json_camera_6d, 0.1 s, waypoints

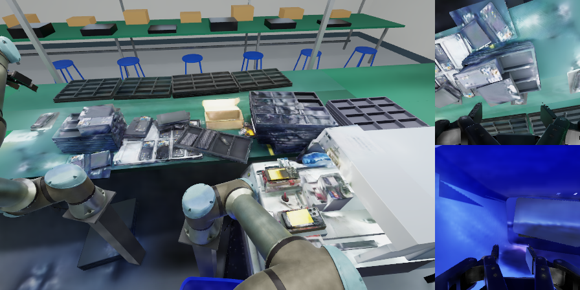R 77 773 720, -42 64 64, 90 35 24, 44. L -814 -242 824, 9 31 95, -98 -12 14, 88. Camera 1566, -1 -73 -69
{"right": {"position": [0.077, 0.773, 0.720], "rotation": [0.072, -0.684, 0.726, 0.903, 0.353, 0.244], "gripper": 0.044}, "left": {"position": [-0.814, -0.242, 0.824], "rotation": [-0.153, 0.945, -0.290, -0.984, -0.118, 0.135], "gripper": 0.088}}

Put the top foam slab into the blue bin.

{"right": {"position": [0.078, 0.756, 0.702], "rotation": [0.071, -0.683, 0.727, 0.908, 0.346, 0.236], "gripper": 0.045}, "left": {"position": [-0.815, -0.241, 0.824], "rotation": [-0.154, 0.945, -0.290, -0.984, -0.119, 0.135], "gripper": 0.088}}
